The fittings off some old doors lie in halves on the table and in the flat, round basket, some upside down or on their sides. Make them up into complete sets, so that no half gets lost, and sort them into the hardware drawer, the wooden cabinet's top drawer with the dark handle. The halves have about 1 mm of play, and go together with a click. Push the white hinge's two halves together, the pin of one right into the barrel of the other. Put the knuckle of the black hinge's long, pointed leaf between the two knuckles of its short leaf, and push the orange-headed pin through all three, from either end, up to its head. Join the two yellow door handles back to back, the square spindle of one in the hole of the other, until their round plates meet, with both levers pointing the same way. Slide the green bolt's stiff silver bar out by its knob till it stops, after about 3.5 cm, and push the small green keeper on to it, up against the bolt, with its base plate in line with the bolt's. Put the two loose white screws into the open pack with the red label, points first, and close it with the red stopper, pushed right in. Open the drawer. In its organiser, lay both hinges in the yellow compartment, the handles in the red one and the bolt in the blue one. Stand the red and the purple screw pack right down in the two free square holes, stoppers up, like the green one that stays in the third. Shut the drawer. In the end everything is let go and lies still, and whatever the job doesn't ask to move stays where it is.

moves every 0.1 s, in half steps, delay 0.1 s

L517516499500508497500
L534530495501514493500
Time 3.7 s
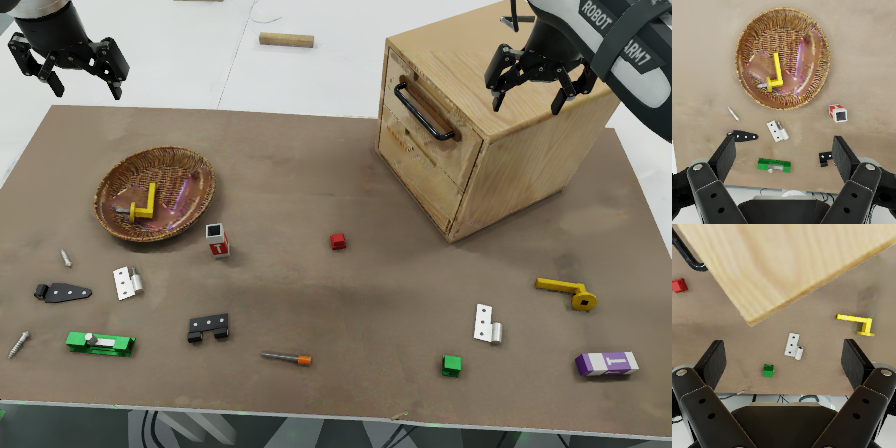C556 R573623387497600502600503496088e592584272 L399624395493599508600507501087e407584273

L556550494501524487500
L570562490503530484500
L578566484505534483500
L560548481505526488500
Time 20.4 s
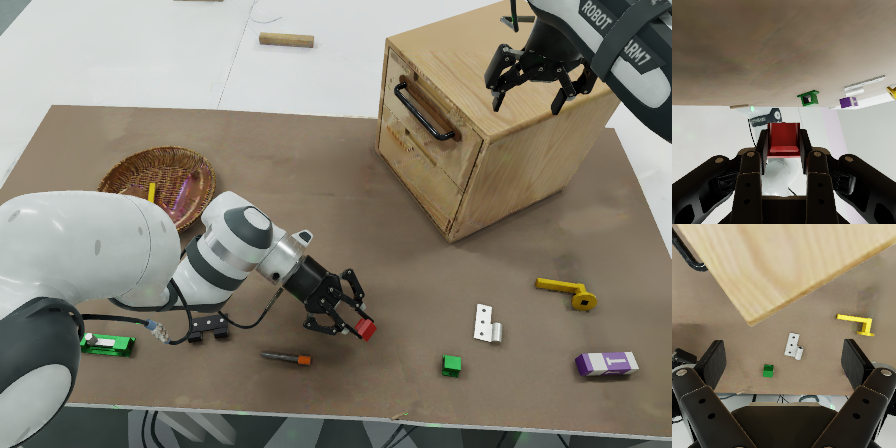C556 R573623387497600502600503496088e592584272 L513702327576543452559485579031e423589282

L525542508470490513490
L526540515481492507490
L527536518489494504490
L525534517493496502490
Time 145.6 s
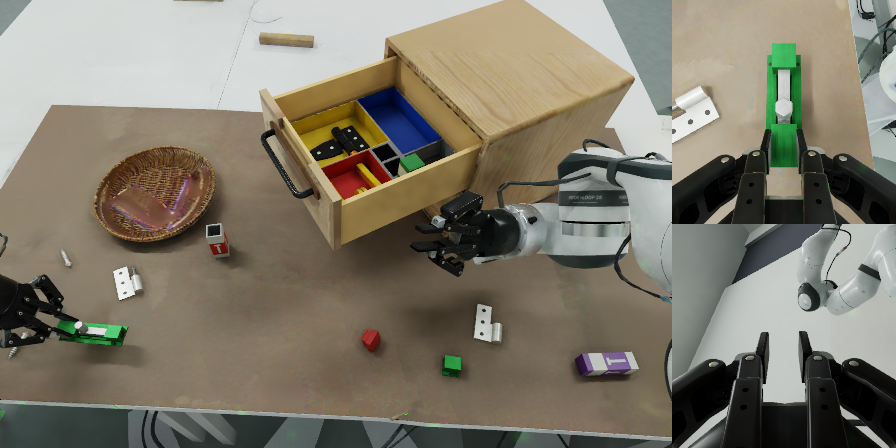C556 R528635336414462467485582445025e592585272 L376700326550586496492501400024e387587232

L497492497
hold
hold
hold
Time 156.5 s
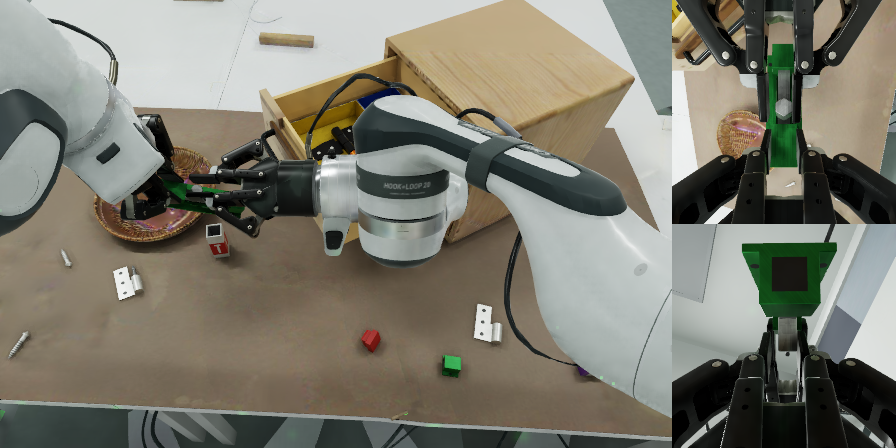C556 R451618345400508506497532405022e585581253 L444622346509594532498533405024e401591215

R504500496
R504500496
R504500496
R504500496500500500481
R504500496500500500481
R504500496500500500482
R504500498500500500488
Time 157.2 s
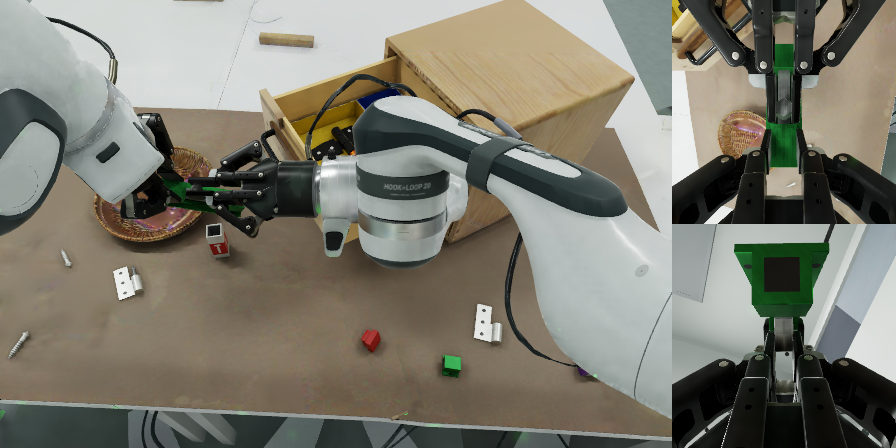C556 R451618345400508505497532405015e585581253 L444622346509594533498533406024e401591215

R504500498500500500488
R503500500500500500488
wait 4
R504502501
R510504501
R517508502
R524512503
R531514504 L496500499
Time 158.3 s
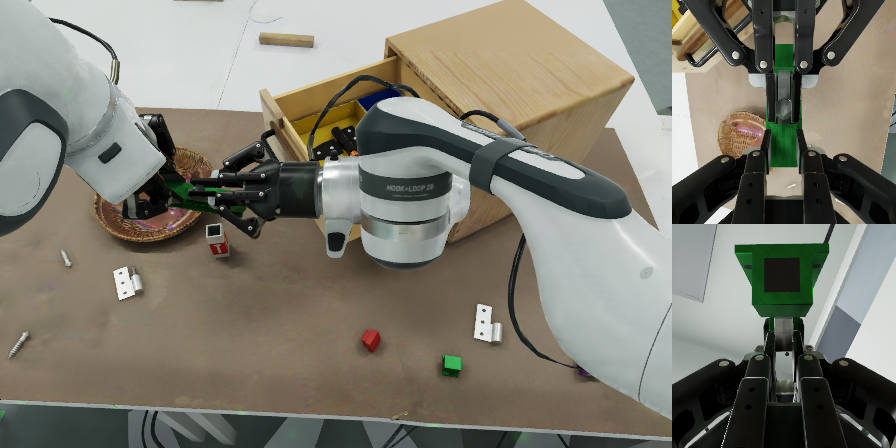C556 R452619345400508506497532405015e586581252 L445622346510594532497533406024e401591215

R534516506 L496500499
R530514505 L494498500
R529512507 L494498500
R526510507 L494498500
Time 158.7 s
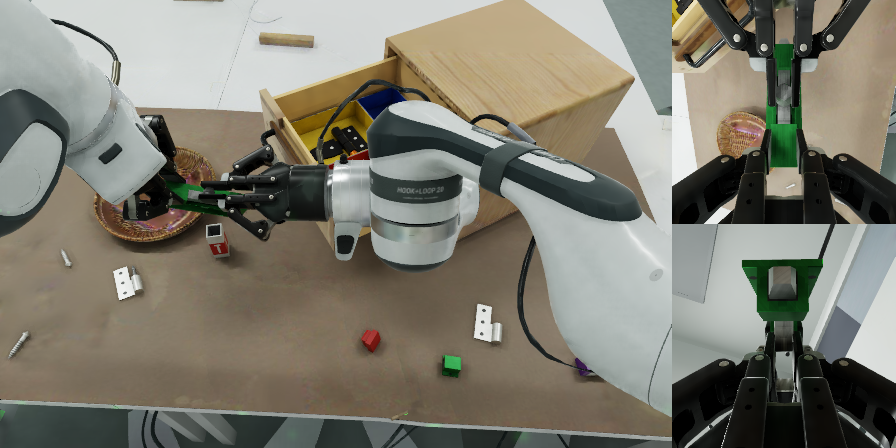C556 R455620345400508506497532405015e587581251 L445622345509594532497532405024e401591215

R527510508 L494498500
R523510507 L496498502
R523510507 L496498502
R523510507 L496498502
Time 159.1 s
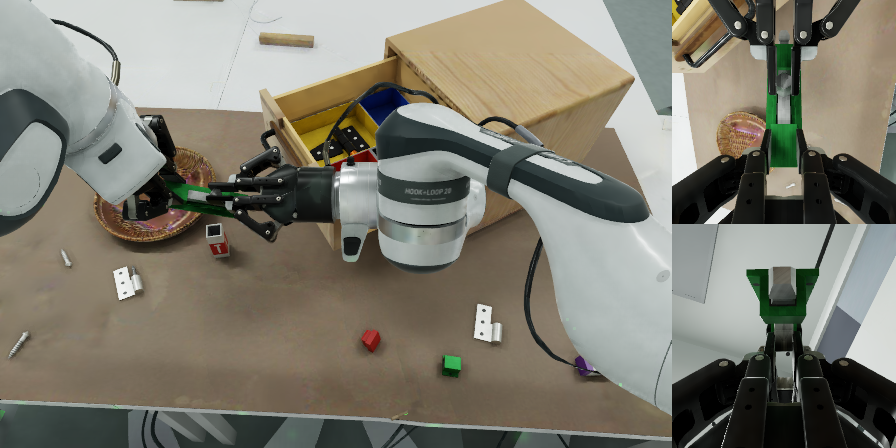C556 R457621345400508506497532405015e588581251 L445622345509594532497532405024e401591215

R520508507 L496498502
R516506506 L496498502
R513506506 L496500502
R512504505 L496500502
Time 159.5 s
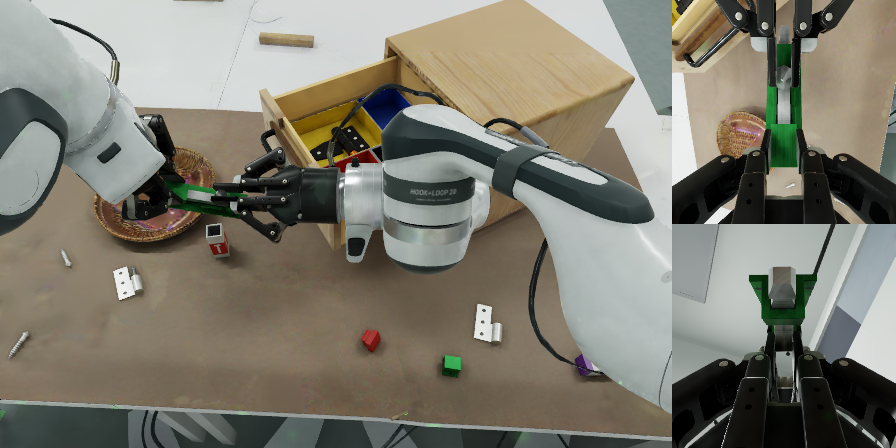C556 R458621345400507506496532405015e589581250 L445622345510594532497532405024e401591215

R510506506
R510504506
R509504505
R507502504
R507504504
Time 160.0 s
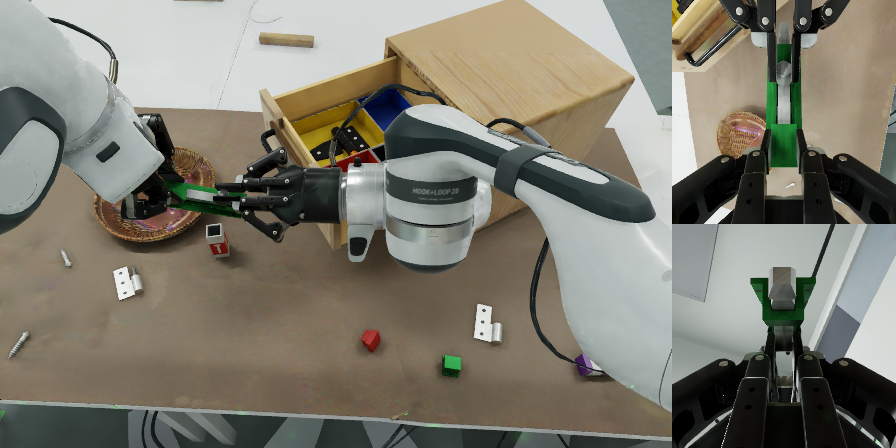C556 R459622345400507506497532405015e589581250 L445621345509594532498532405024e401591215

R506504502
R506504502
R506504502
R504504504
R504504504
R504504504
R504504504
R504504504
R504504504501498499514
R504504504501498499511
R504504504501498499511
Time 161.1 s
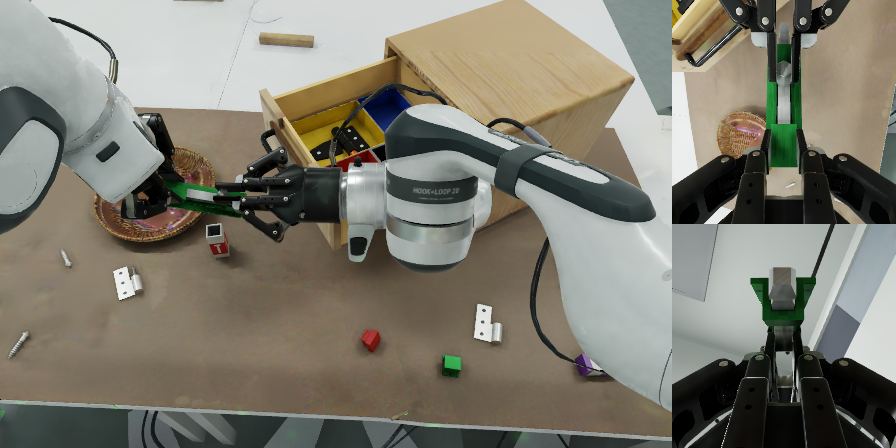C556 R459622346400507506496532405022e589581250 L444621346509594532498533405024e401591215

hold
R494500495 L510504498
R490498491 L511504496
R491498492 L511504496
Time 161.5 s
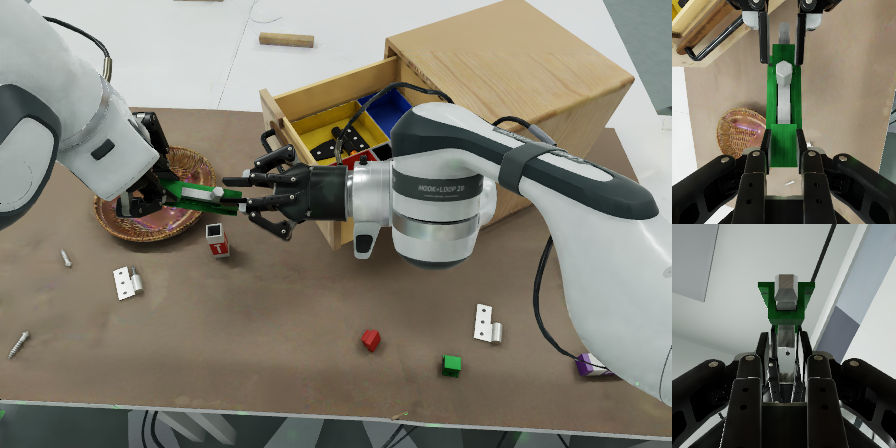C556 R461622346400507506497533406025e589581250 L443621346509594532499533405024e401591215

R491498495 L511504496
R493498496 L511504496
R494498500 L508502497
R496498502 L507502498
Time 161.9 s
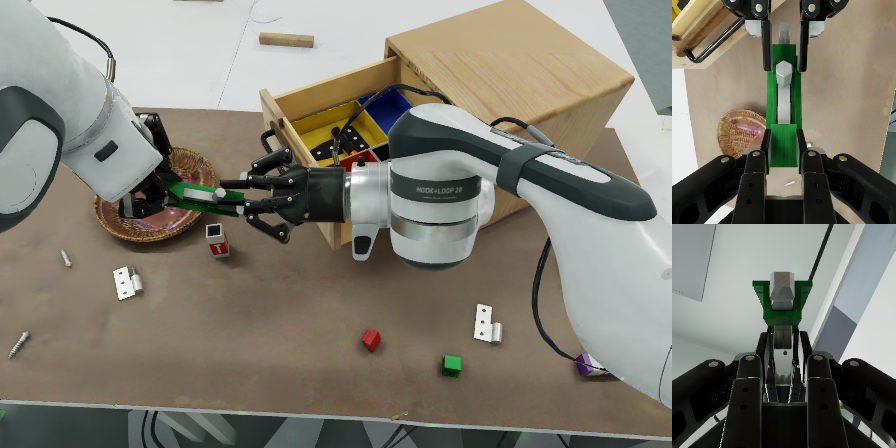C556 R460622345400507505498533406025e589581250 L444621345509594532498533405024e401591215

R511496502 L503502500
R528496501
R558498498497502495500
R585502495494502492500
